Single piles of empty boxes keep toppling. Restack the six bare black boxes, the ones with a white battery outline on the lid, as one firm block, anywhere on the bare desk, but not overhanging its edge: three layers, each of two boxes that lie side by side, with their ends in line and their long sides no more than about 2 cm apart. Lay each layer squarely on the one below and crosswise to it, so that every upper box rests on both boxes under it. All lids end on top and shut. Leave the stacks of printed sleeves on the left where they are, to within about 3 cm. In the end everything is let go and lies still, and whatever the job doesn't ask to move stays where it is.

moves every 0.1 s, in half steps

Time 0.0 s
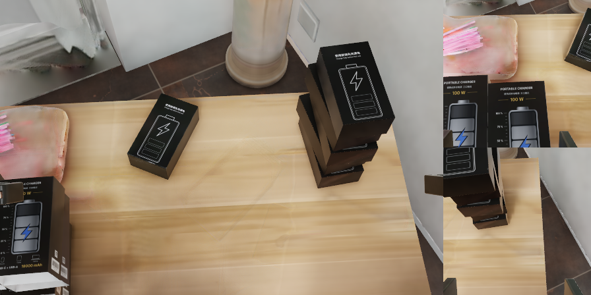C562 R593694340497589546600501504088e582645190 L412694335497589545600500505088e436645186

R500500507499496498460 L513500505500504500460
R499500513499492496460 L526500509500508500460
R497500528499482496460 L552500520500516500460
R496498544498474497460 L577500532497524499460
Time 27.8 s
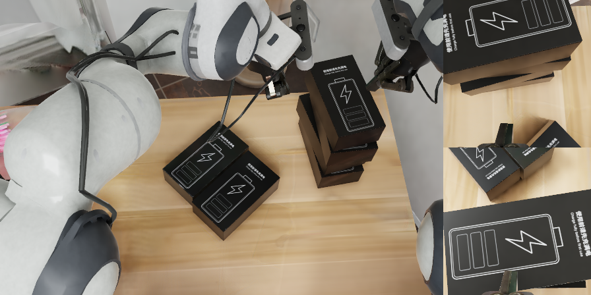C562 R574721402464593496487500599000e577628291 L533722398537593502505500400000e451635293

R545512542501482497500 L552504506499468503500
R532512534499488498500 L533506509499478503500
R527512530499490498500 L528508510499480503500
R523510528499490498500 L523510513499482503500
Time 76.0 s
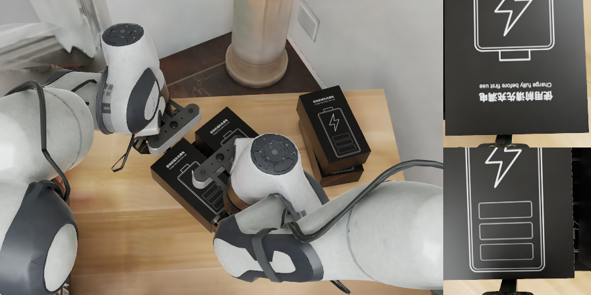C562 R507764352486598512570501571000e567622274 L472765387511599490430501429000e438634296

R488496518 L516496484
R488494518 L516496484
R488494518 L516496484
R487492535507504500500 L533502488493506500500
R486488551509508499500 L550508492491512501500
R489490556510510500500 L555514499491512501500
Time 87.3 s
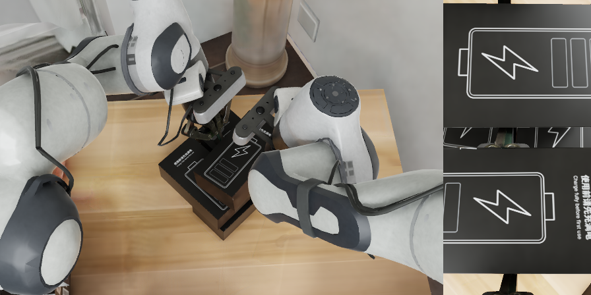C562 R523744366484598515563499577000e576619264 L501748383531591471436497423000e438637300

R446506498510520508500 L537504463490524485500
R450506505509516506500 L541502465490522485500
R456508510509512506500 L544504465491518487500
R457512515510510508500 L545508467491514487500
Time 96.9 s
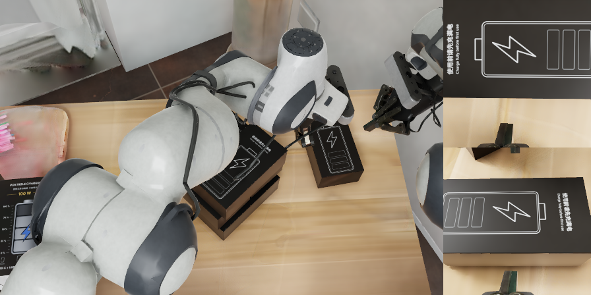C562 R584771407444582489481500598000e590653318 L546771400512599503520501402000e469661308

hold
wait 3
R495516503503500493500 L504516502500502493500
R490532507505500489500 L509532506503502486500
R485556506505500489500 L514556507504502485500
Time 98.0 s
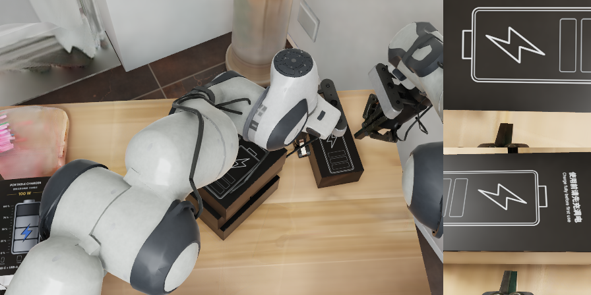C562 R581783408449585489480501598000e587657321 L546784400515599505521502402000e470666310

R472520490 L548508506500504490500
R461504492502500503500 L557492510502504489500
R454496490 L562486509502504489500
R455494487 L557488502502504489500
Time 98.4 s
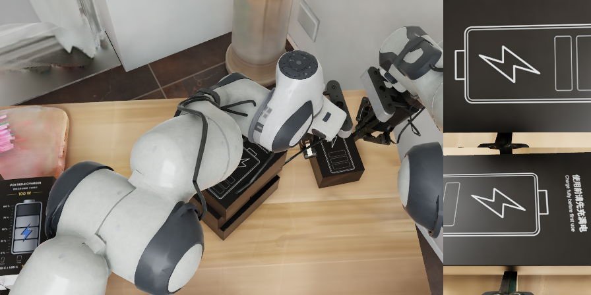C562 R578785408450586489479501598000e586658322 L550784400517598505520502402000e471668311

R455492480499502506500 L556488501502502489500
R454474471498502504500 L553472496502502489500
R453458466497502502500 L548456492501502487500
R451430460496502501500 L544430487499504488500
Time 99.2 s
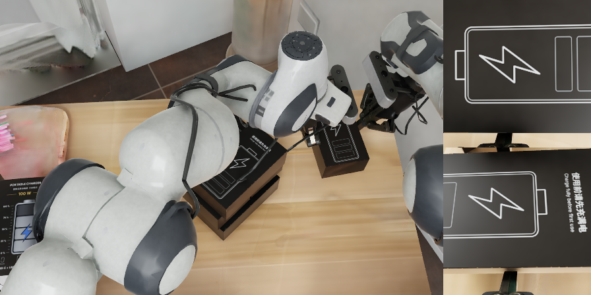C562 R578770409454588490481501598000e584649316 L550769401517598505519502402000e468661308

R440376444496504508500 L527378472497510485500
R437376439496506508500 L523380470497514485500
R429368434496512505500 L515370466497518485500
R422356432498516504500 L509358463498522482500
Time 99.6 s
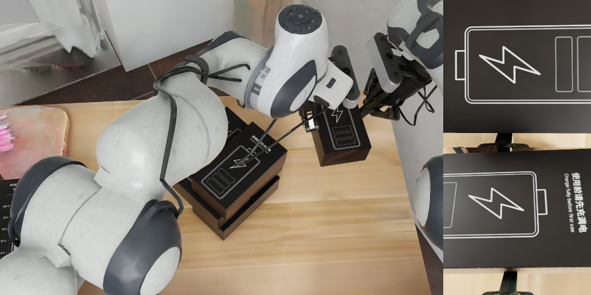C562 R575753407454589492486501599000e584640307 L547752400517598505515502401000e464653305

R430388436497512507500 L514390464496518483500
R420392428499516506500 L505392458496522483500
R413396421501522504500 L499396452496528483500
R396400411501532502500 L483400446497538481500
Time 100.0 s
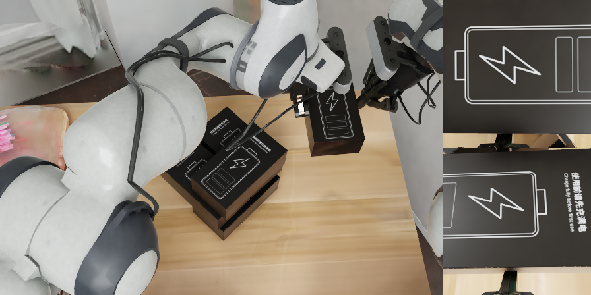C562 R569738402455589497496501600000e582631296 L541737399519598502505501400000e459645301

R408424422502524503500 L496424452497532481500
R396428414504528502500 L487428446497536481500
R393450410501532502500 L487448441495538482500
R388464406503536501500 L482462437494542480500
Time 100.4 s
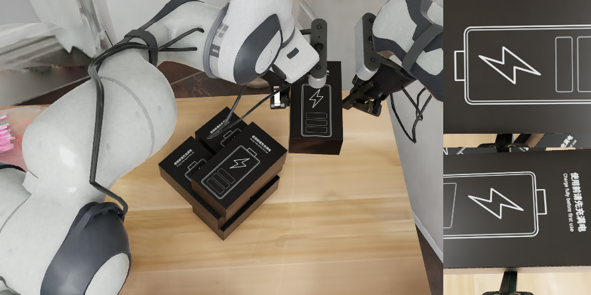C562 R560728395458591505512500599000e581623281 L531729396521598499489501401000e452639297

R393474413503532501500 L487472439494538480500
R391482414506534501500 L489478437494540480500
R391484414503536501500 L490482435494542480500
R401486422504532502500 L500484435494538480500
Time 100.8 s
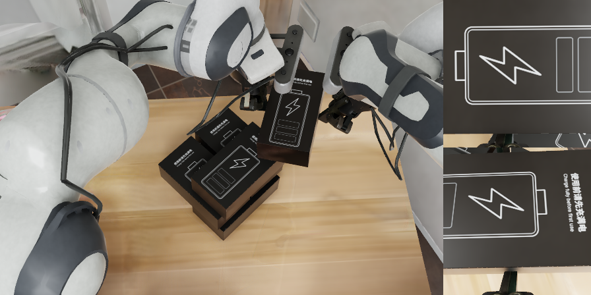C562 R548727386462592512530500596000e581620269 L521728393523597493472499404000e447635295

R399488421506532501500 L498484433494540480500
R398488424506534501500 L499484431494540480500
R405488431506532501500 L506484433492538481500
R402488431506534501500 L503484430491538480500
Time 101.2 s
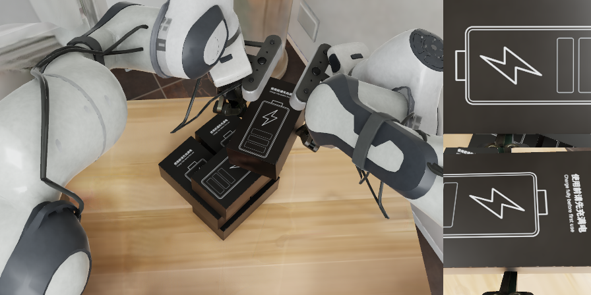C562 R537727378467592518545499589000e581618260 L511729389523597487455499411000e443633293

R402490434506536501500 L504486427491540480500
R412490441506532501500 L511486430491538480500
R414494445506532501500 L510490426489538481500
R420496450507532503500 L513492426489536481500
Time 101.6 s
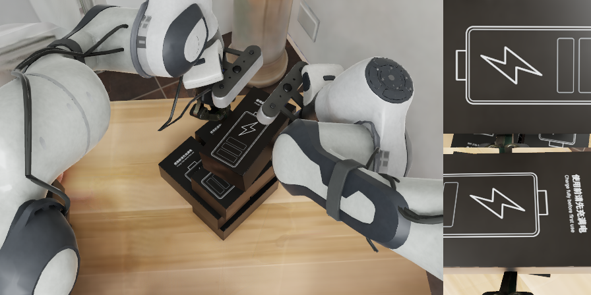C562 R527728370472593522560499580000e580618254 L503731386522596481440498420000e440632292

R437494463508526502500 L525490433489528481500
R445502477508520502500 L532496437489524481500
R453506488507516503500 L540500441489522483500
R462506494507512503500 L544498444489518483500
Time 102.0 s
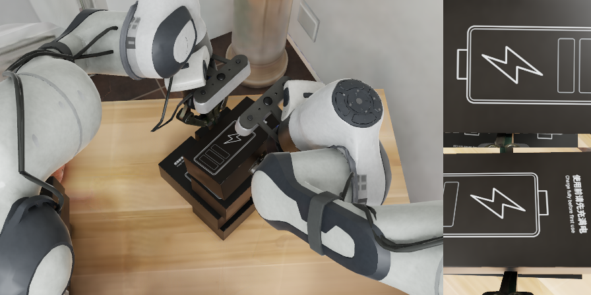C562 R520730365475594524568499573000e579618252 L498733383521595477432497426000e439632292

R468508502507510503500 L551502451490514485500
R473508511507506503500 L556504455492512484500
R477506516508504504500 L559502458492508484500
R484504516508502504500 L557498466493506486500
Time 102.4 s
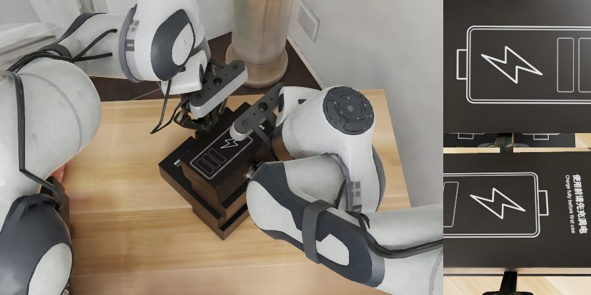C562 R519732363476594524570500571000e579618252 L497735382521595476430497428000e438632293

R487502513508502504500 L553494471494504487500
R492502510506502506500 L549492476495504486500
R497502507506502506500 L545490481497504488500
R501504504506502506500 L542490486497502488500
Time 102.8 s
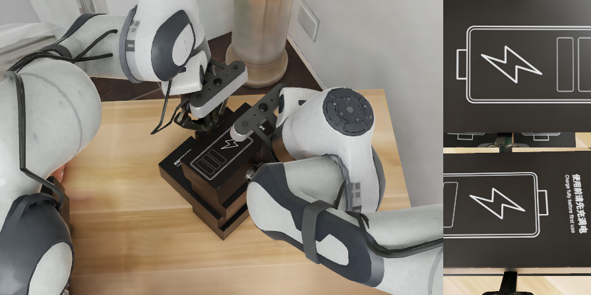C562 R519732363476594524570500571000e578618252 L498736382521595475430497428000e438632293

R501502504506502506500 L542490486497502488500
R499502503504500507500 L542490486497502488500
R498500504503500505500 L542490486497502488500
R498500504503500505500 L542490486497502488500
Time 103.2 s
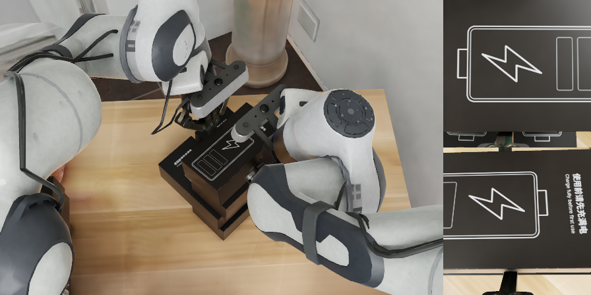C562 R519733363476594524570499571000e578618252 L498735382522595476430497428000e438632293

R496498505504500507500 L539490486497502488500
R493496507504500507500 L534492486496504491500
R490492507506500506500 L530494487497504492500
R488492508506498506500 L530494487497504492500
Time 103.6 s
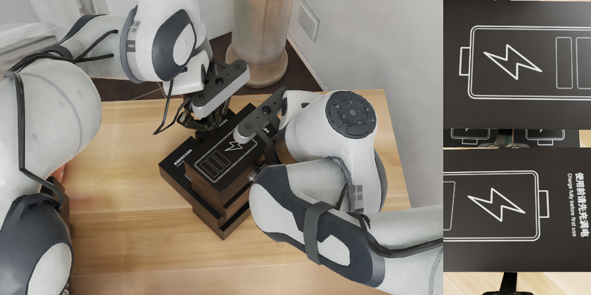C562 R520734363477594524571500571000e579618252 L499735382523594476430498428000e438632293

R488492508506498506500 L528494488497502492500
R488490508506498506500 L528494488497502492500
R488490508506498506500 L528494488497502492500
R488490508506498506500 L528494488497502492500
R488490508506498506500 L528494488497502492500
R488490508506498506500 L528494488497502492500
R488490508506498506500 L528494488497502492500
R488490508506498506500 L528494488497502492500
R488490508506498506500 L528494488497502492500
R484490516508498509500 L539494483494504487500
R480488523510496510500 L552496477490504482500
R482494524511496512500 L553502479490504482500
R482500527512496511500 L556508479490504485500
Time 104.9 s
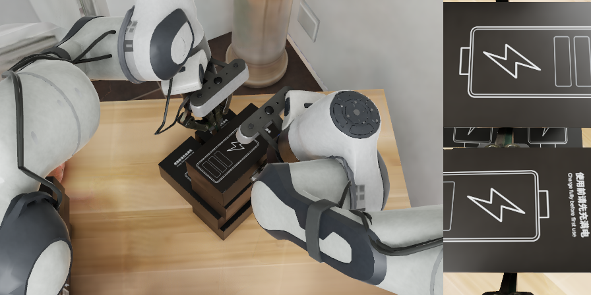C562 R521734363476594523570500571000e579618252 L500735382526593474430500428000e438633294

R482506524511498509500 L551516482494504487500
R480512521511498509500 L546522483496504491500
R483512514508498509500 L536522485497502492500
R487512509507498507500 L525518488498502494500
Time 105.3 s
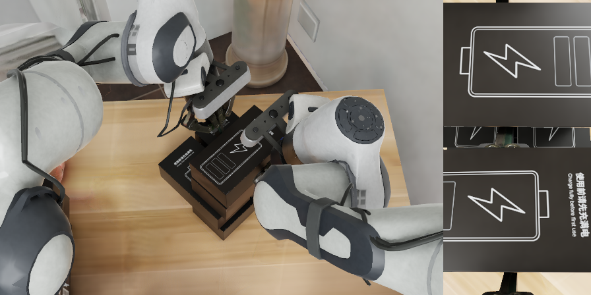C562 R523737363475594524570500571000e578618254 L502738382527593474430500428000e438634295

R508512490505500504500 L499510506501500494500
R529512471502500503500 L475504524502500496500
R542514459 L458504538503498498500
R541506460501500502500 L454498539
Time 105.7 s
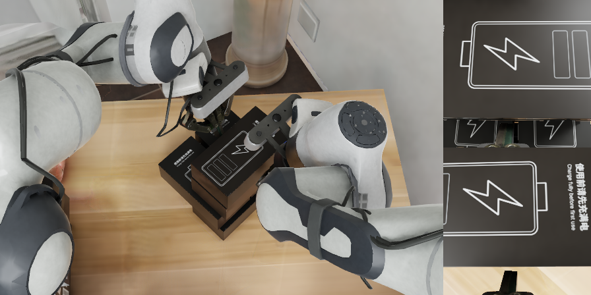C562 R525740362476594524570500571000e579618254 L500739384528592474431501428000e438634296

R536494464 L455494537504500502500
R524466474501494502500 L465476526503496505500
R518448480500488500500 L471460515504492507500
R524438489499476498500 L469450504503482508500
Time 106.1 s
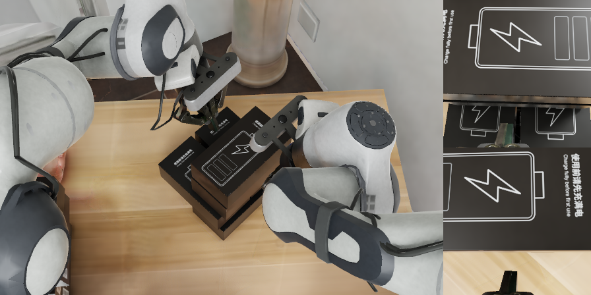C562 R527737361475594523569501572000e580618251 L498736387529593476433502426000e437634295

R528432498499466498500 L463442491503470508500
R533438509501456497500 L457444479503460508500
R533448516499450496500 L452450465503454508500
R531460520499448496500 L449460457503448508500
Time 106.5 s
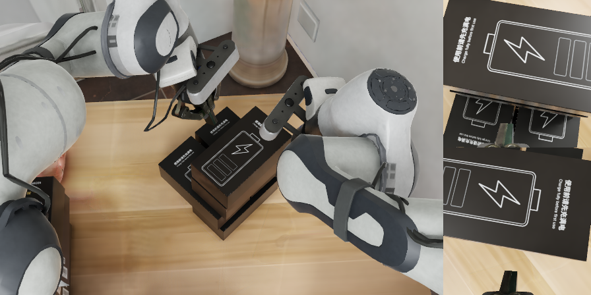C562 R530728363473595517554500584000e582617249 L497728385531593481447500415000e436629289

R525468522497446495500 L450468454504446509500
R521480527497444495500 L447476454506446508500
R519490531496444493500 L447480454506444508500
R516498538497442492500 L447482454506444508500
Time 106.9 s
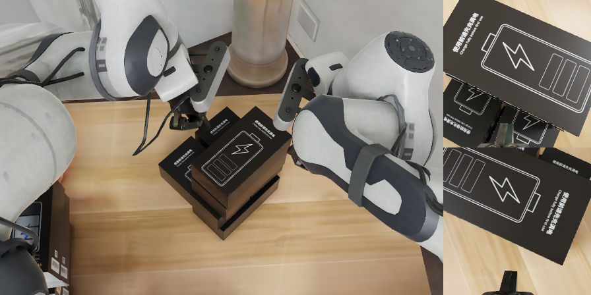C562 R534722367472596510530499595000e583618253 L494725379532594489471498404000e436624277

R512500540497442492500 L449484453506444508500
R509502542497442492500 L451484453506444508500
R506500542496442493500 L455484451506444508500
R505500543496442493500 L459486450506444506500
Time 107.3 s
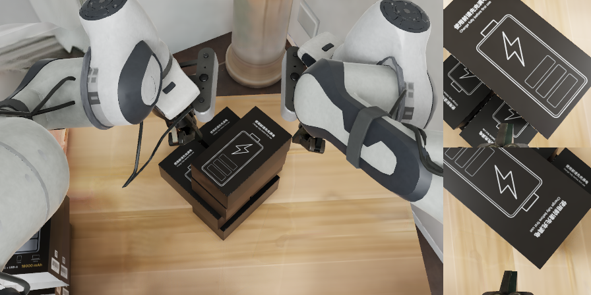C562 R536721373475597502504499600000e580618262 L490724373530595497498497400000e437620265

R504500545498442494500 L467486448506444506500
R501502548498442494500 L473488446506444506500
R498504547498442494500 L479488444504446507500
R494504548498442494500 L484488444504446507500
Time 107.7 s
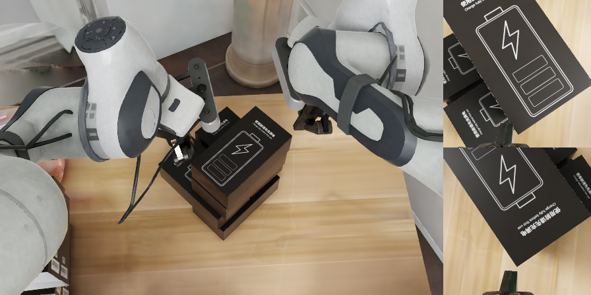C562 R537720380479598496477499597000e578620271 L488723366527596504525497403000e438618254

R492504549501442494500 L485488445504446507500
R488504549501442494500 L487488446506446506500
R484504547501444494500 L491490448506446506500
R485504534499458496500 L489490462506460506500
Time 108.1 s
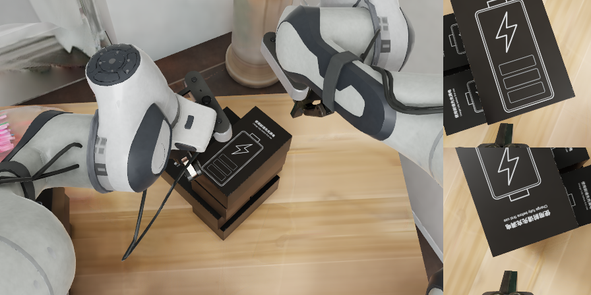C562 R536721387484598492453499588000e575623280 L490723358522597509549497413000e439618244

R484506530499462498500 L489492466505466504500
R485508525499464498500 L489494473507468503500
R486506519499466498500 L488494479507472503500
R485508517499470498500 L489496483507474503500
